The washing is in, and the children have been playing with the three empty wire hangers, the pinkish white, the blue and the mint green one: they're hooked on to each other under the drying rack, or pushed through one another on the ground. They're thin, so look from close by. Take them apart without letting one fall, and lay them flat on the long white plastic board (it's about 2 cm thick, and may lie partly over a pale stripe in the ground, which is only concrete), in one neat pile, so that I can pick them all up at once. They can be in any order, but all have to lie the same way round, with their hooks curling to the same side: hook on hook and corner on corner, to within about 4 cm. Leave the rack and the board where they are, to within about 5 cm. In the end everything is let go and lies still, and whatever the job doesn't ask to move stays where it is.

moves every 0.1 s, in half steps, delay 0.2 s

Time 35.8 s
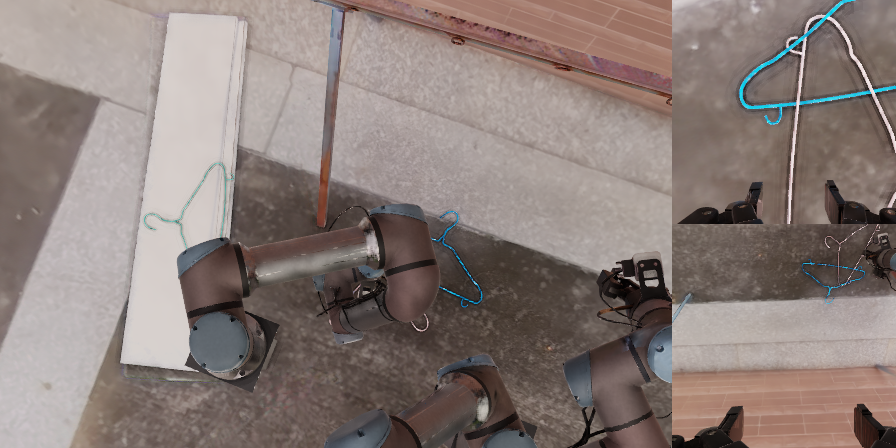C581 R632868284516589543407499537087 L523999311501600502575500433052

L500504496
L498502496
L496502497
hold
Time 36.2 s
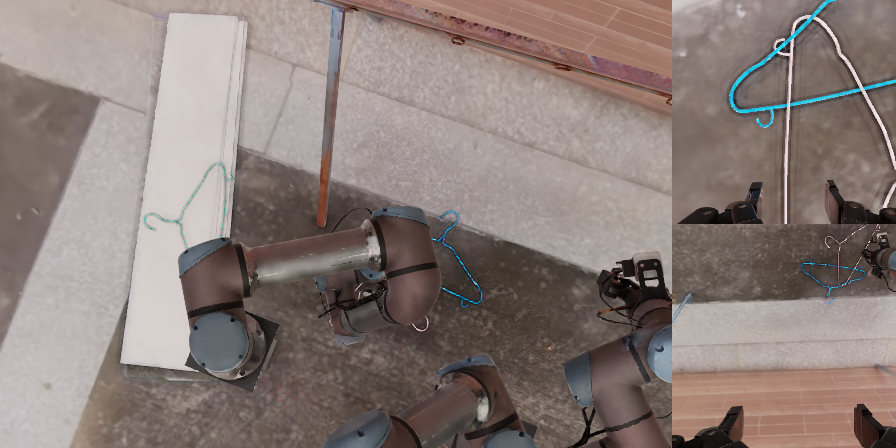C581 R632868284516589543407499537087 L524999311501600502573500431052

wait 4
L499518503500500500492
L499534507503500501492
L499562512503502501483
L499586514503502501483
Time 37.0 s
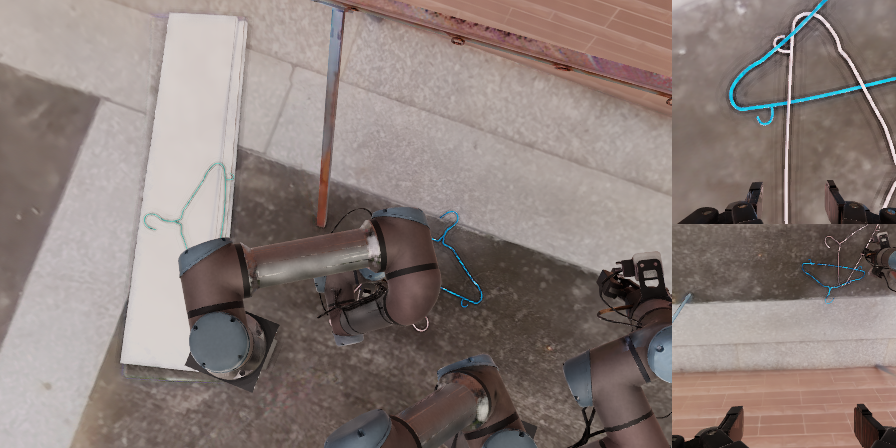C581 R632868284516589543407499537087 L523999311501600502573500431052

L499592514503502501489
L499590512503502501491
L499574507
L500560504
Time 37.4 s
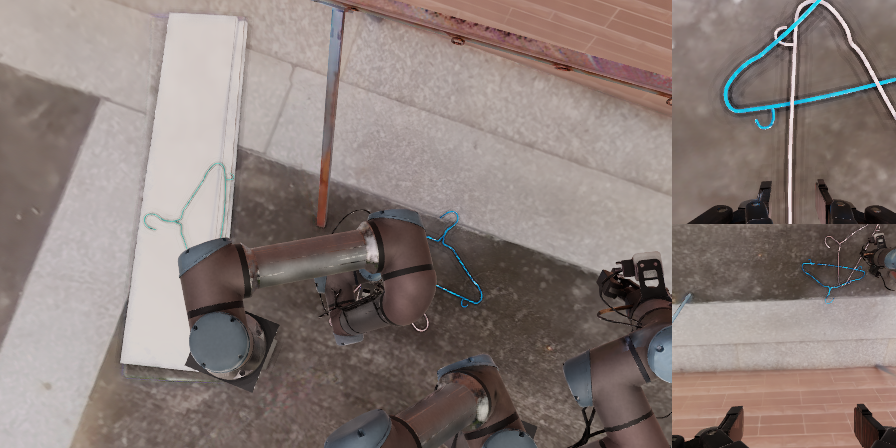C581 R632868284516589543407499537087 L523999312501600503572501431035

L500542504
L501532502
L501520502
L501514502
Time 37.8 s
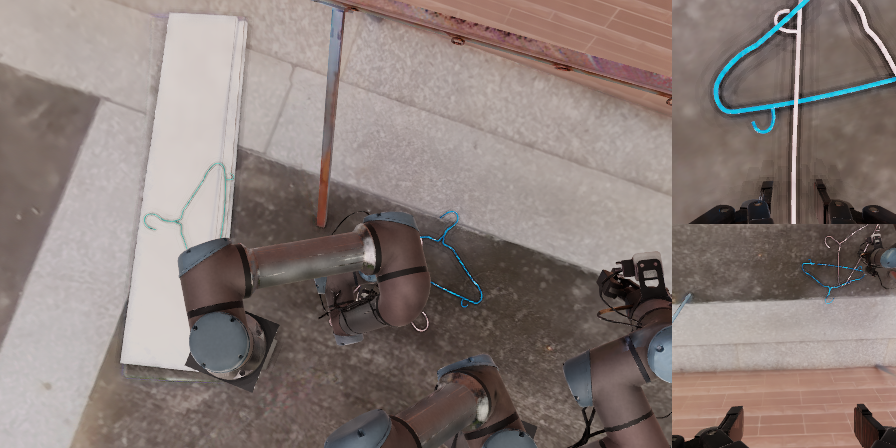C581 R632868284516589543407499537087 L523999312501600503572502430035

L501508502500500500464
L501506502500500500464
L501504502500500500464
hold
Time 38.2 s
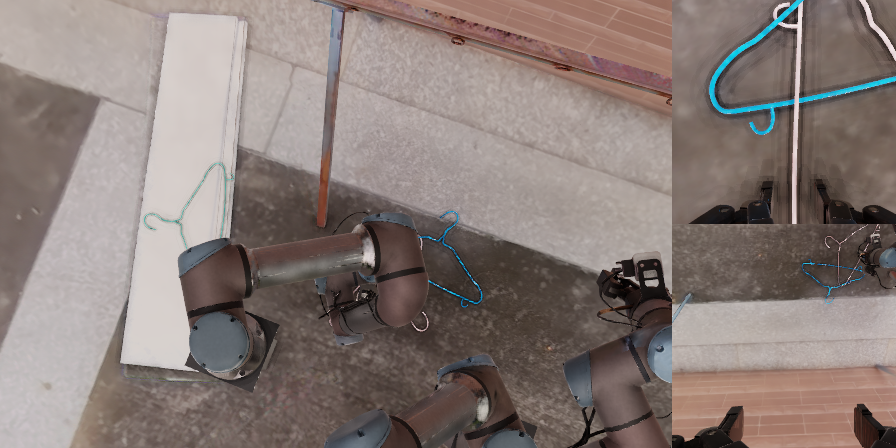C581 R632868284516589543407499537087 L523999312501600503572502430035

L501502502500500500477
L501500502500500500492
hold
hold
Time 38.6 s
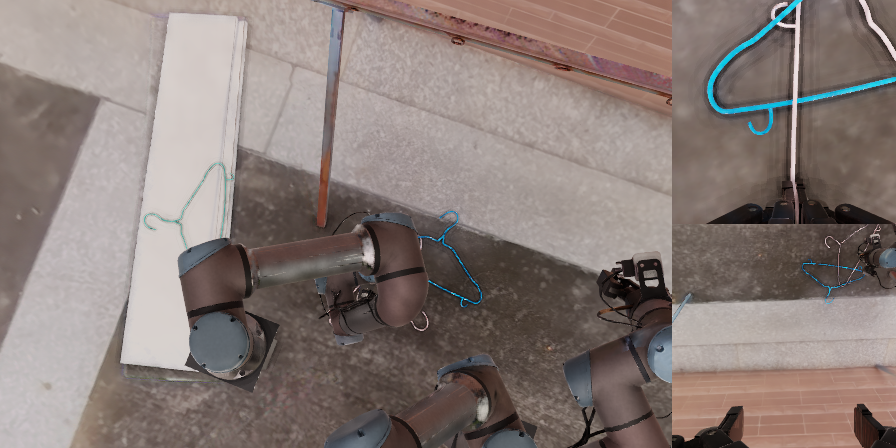C581 R632868284516589543407499537087 L523999312501600503572502430004

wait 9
L500492500496500502496
L500486500490500503496
L500470500480500504496
L503456501469500505496
L504440503455500508496
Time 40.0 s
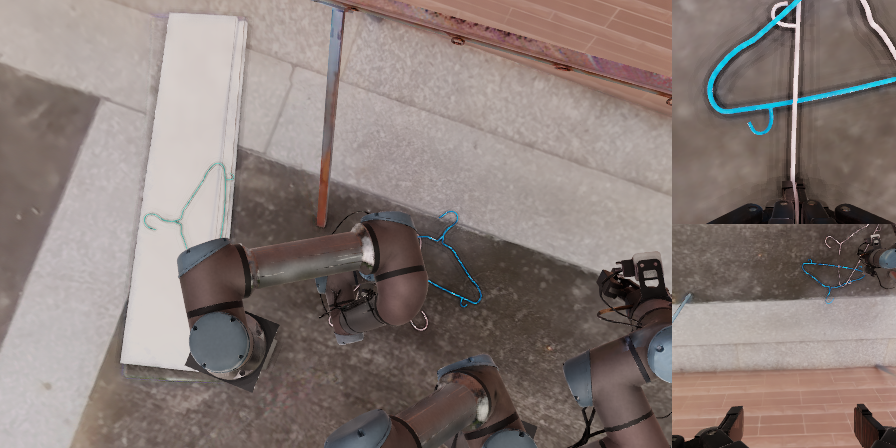C581 R632868284516589543407499537087 L523999313500600501572501430004

L505428504445498511496
L506418511437498513496
L507410514432498513496
L509406520428498513496
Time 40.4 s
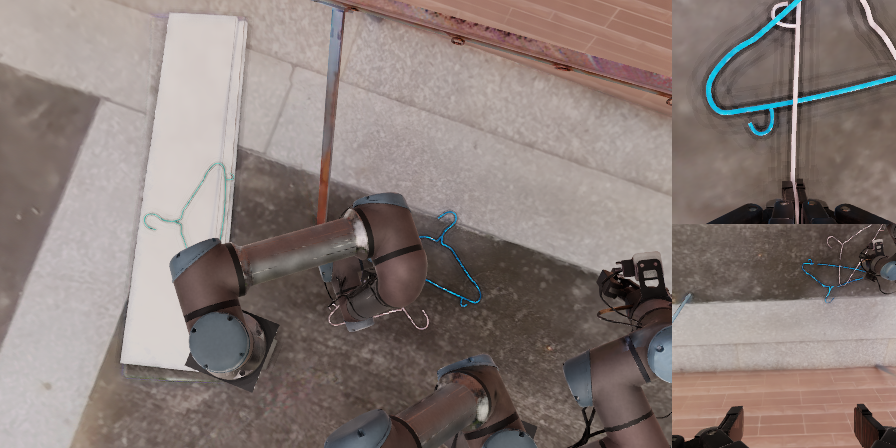C581 R632868284516589543407499537087 L523999313495598482572491431004

L510406524425500513496
L511408528425500513496
L512408532423498513496
L512414532427498512496
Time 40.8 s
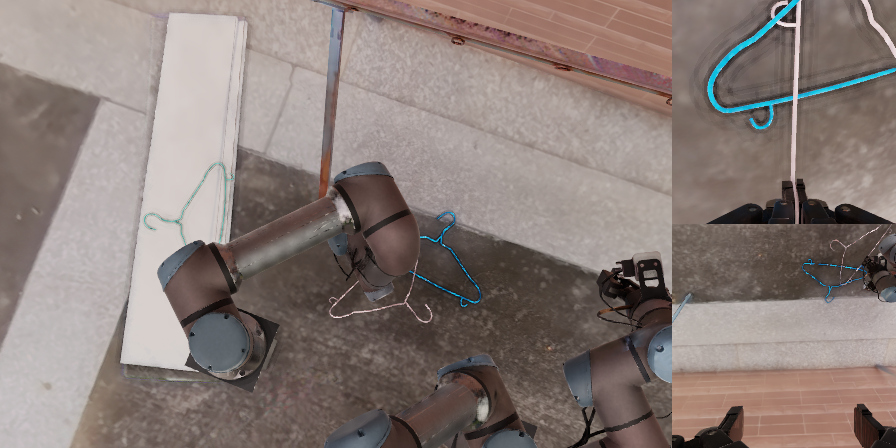C581 R632868284516589543407499537087 L523999315489588453573475437004

L512420527430498512496
L509434518442498510496
L507448505455498508496
L501468497469500505496
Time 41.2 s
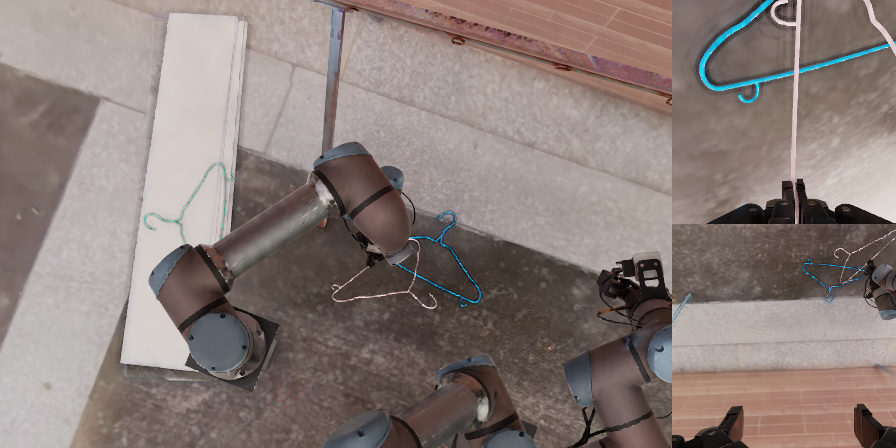C581 R632868284516589543407499537087 L524999318485569429575462446004

L500482496481500503496
L501490497491500500496
L501496497
hold
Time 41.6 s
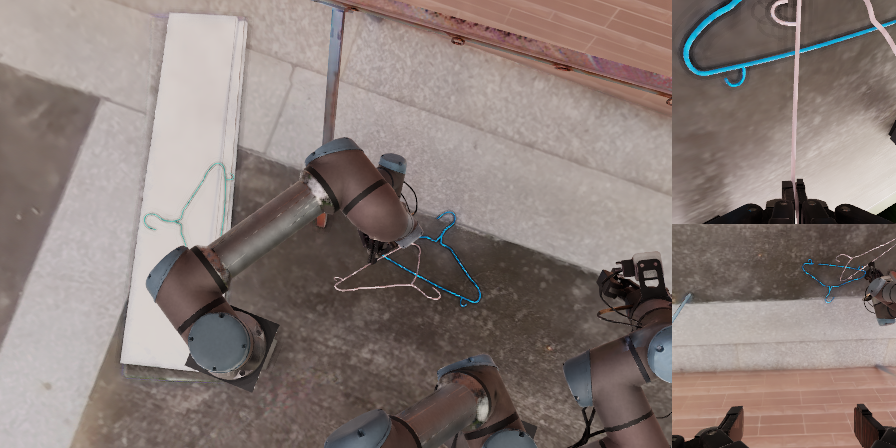C581 R632868284516589543407499537087 L524999318484560421576457452004

hold
hold
L500488496
L498476492
L491452482502494508496
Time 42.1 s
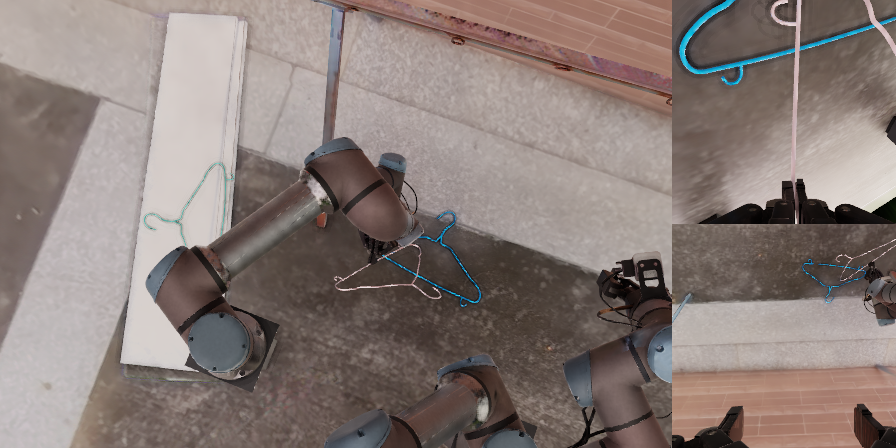C581 R632868284516589543407499537087 L524999318484559421576457452004

L485430476505488513496
L458414468511472528496
L432406461515460542496
L402404461518444556496
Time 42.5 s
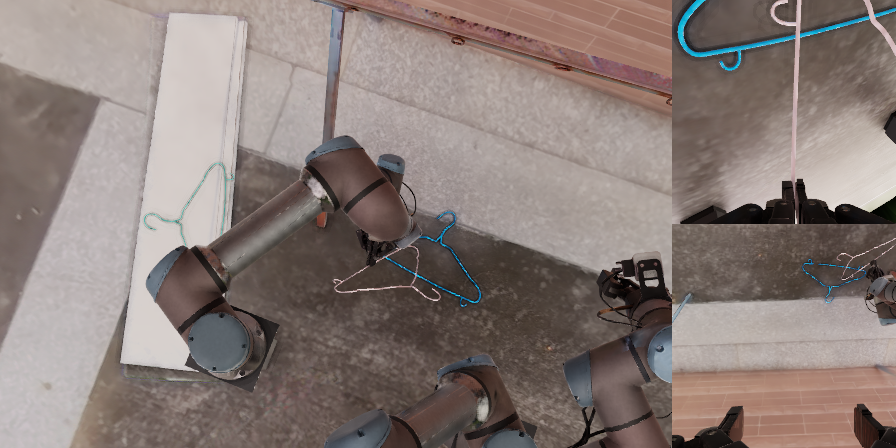C581 R632868284516589543407499537087 L522999315484559421579460454004

L378406463520434564496
L360412466523426569496
L348416470522422572496
L343424472522418572496
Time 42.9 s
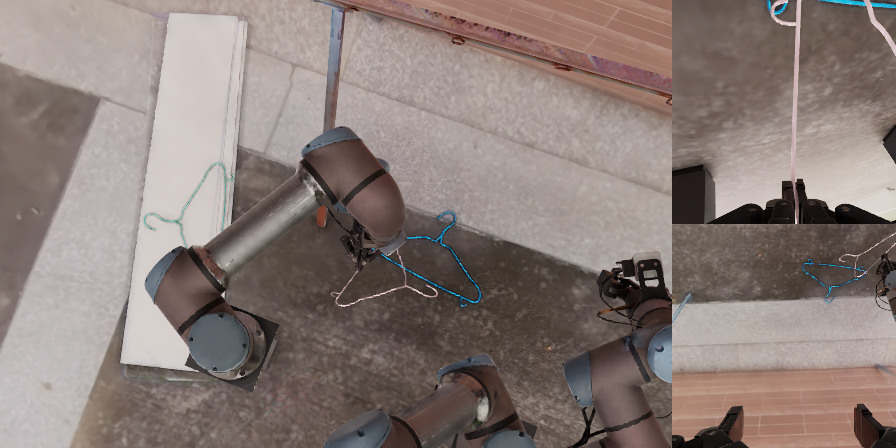C581 R632868284516589543407499537087 L510999310488562422595483473004

L340432476522418572496
L339442479522416572496
L341452482522414572496
L346464487521414570496
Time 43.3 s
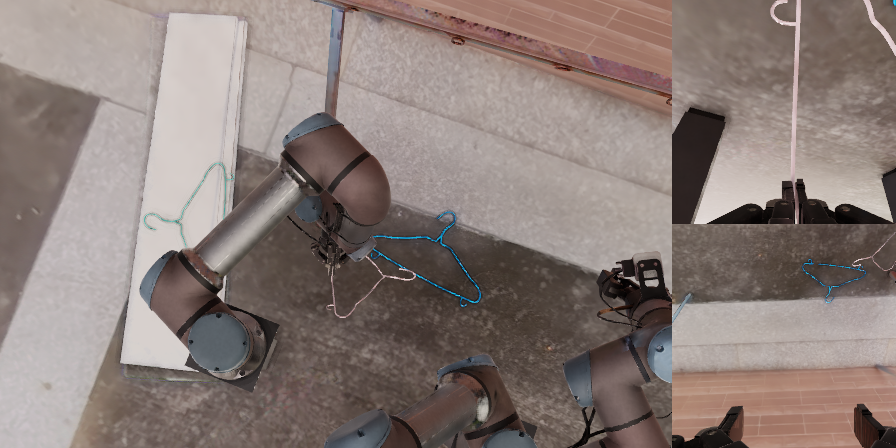C581 R632868284516589543407499537087 L491999307495566425599514506004

L349472489521412570496
L358484494520412568496
L362492496519410567496
L369504501519410567496
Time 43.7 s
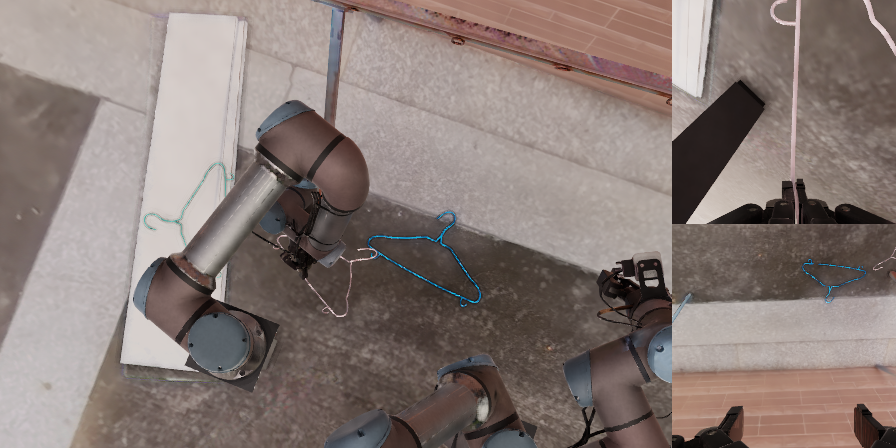C581 R632868284516589543407499537087 L472999305500572431582540542004

L376512505519408565496
L380524509519408565496
L386532515519406562496
L392542523520406559496
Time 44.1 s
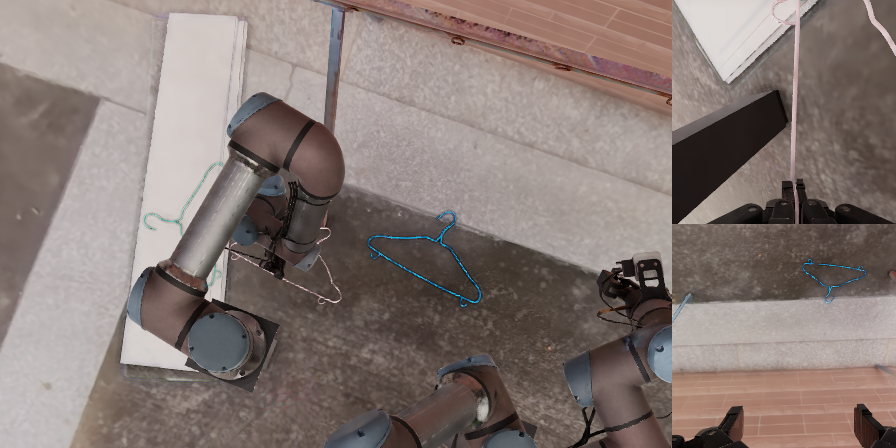C581 R632868284516589543407499537087 L457999305505578438547553570004

L396548530520404559496
L401556539521404557496
L404562544522402554496
L409570555524402550496
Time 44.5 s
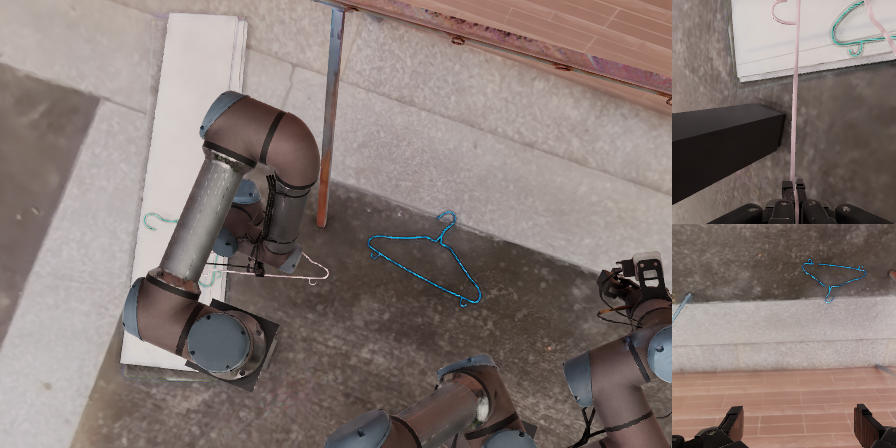C581 R632868284516589543407499537087 L444999308507584447503553585004

L412576565526400549496
L415582574529400546496
L416584585530398543496
L418588598531398538496
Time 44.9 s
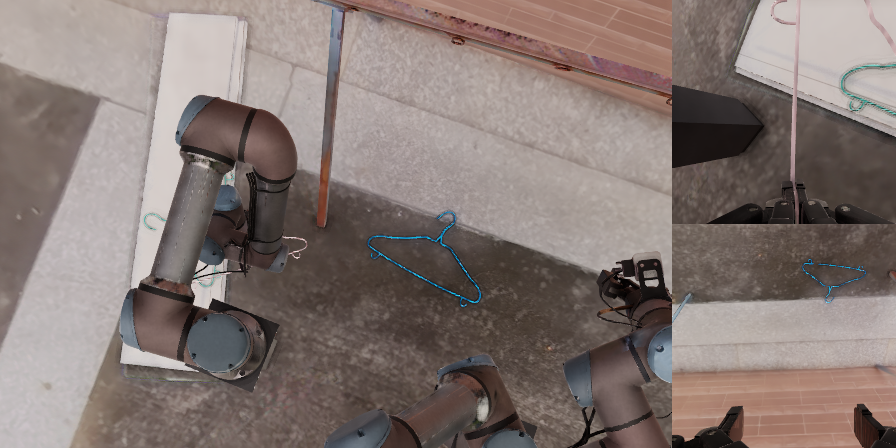C581 R632868284516589543407499537087 L433999315508591459458540581004

L418588607534398534496
L419588620537398530496
L420586631539398527496
L424580635539402522496
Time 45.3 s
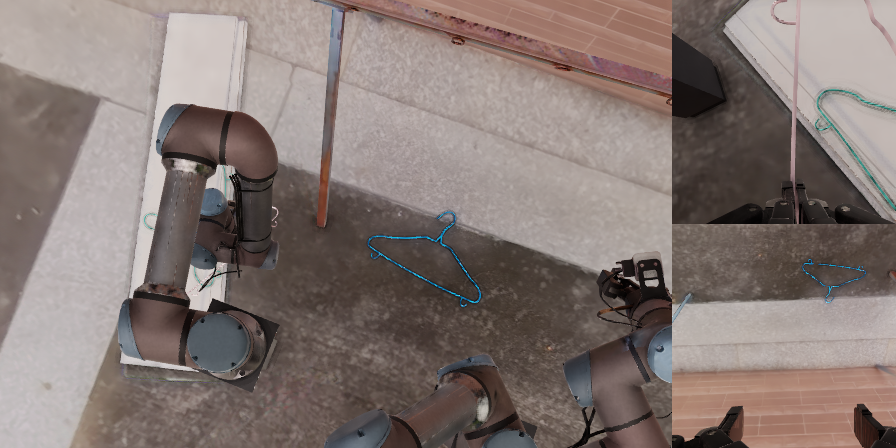C581 R632868284516589543407499537087 L424999326507596475423521559004

L428574638540406520496
L441558620534422513496
L453546600528438510496
L468530567519458506496
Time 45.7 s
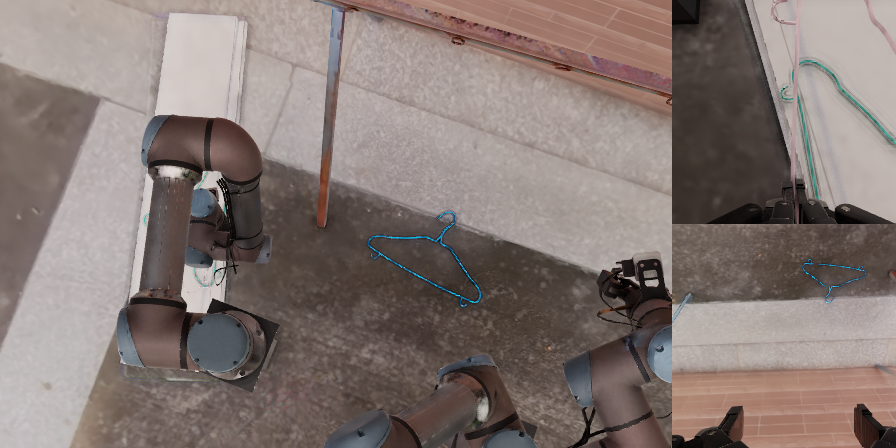C581 R632868284516589543407499537087 L415999342505600493404506526004

L480518543514474504496
L488508524508486502496
L493504513504494503496
L497502506
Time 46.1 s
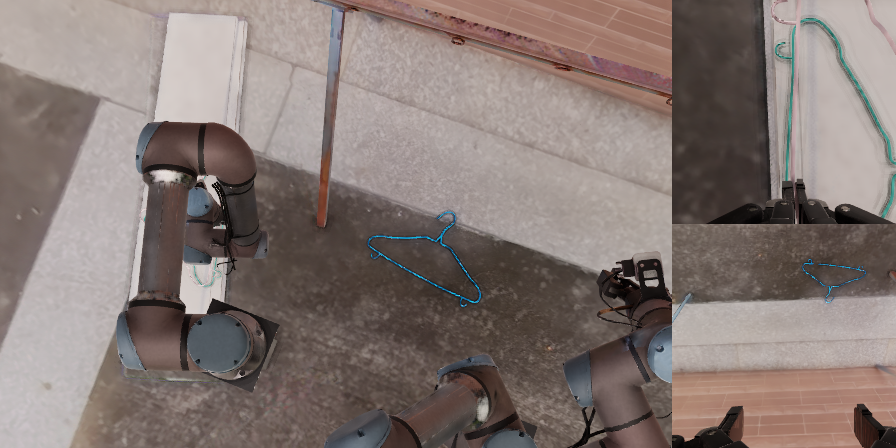C581 R632868284516589543407499537087 L412999350503600502401503510004

L497500504
hold
hold
hold
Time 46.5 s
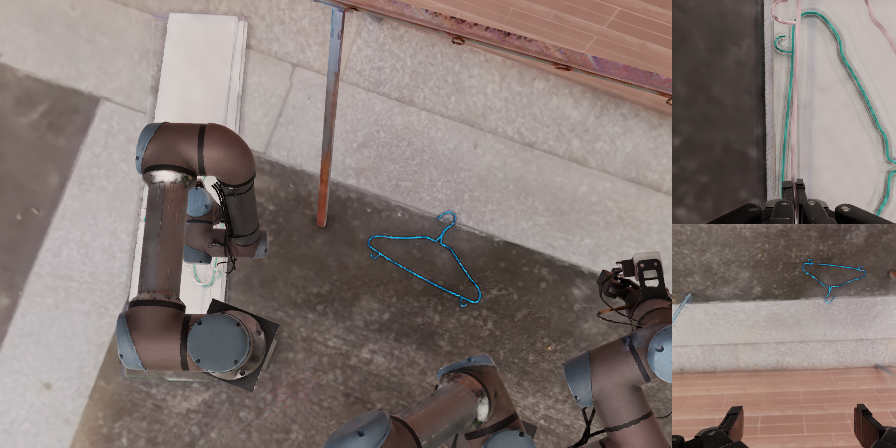C581 R632868284516589543407499537087 L411999351502600502400502509004

hold
L501514502
L501528502
L501548502
L501562502
L501564502
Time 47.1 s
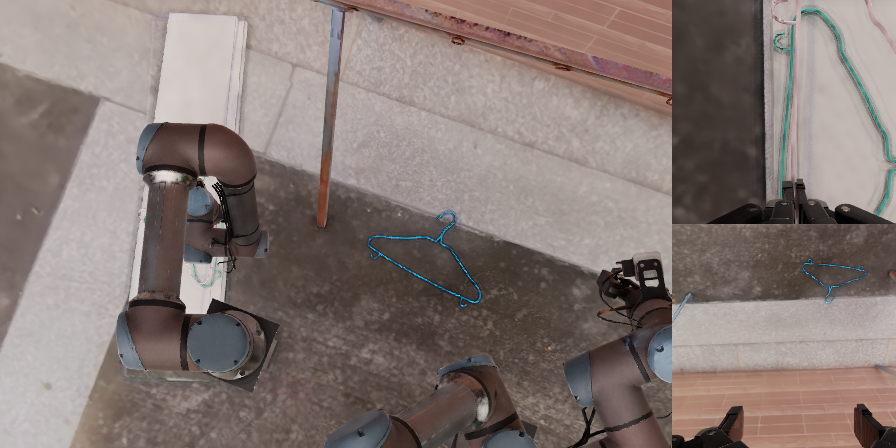C581 R632868284516589543407499537087 L411999351502600502400501509004

L500560500
L500548500
L502538499
L501526497
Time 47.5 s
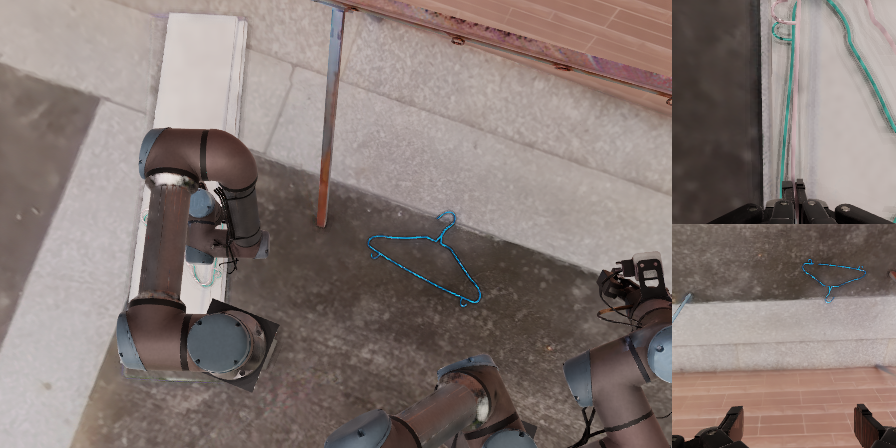C581 R632868284516589543407499537087 L411999351502600502400501509004

L501516497
L501510497
L499506498
hold
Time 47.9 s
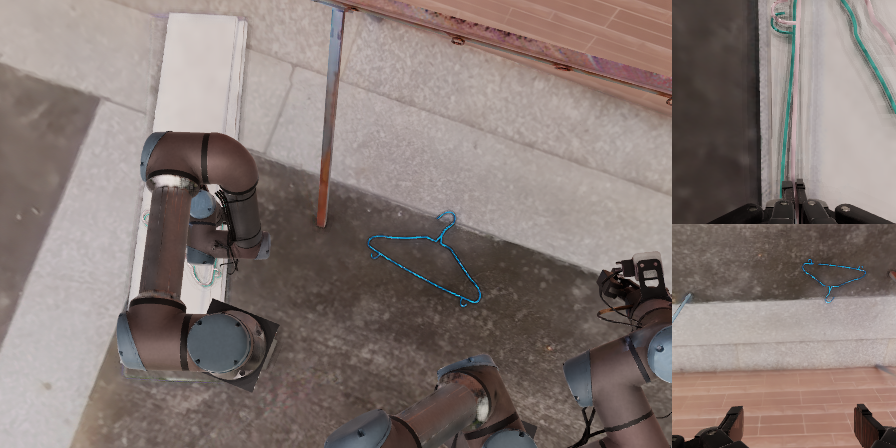C581 R632868284516589543407499537087 L411999351502600502400501509004

hold
hold
hold
L500498500502500499518
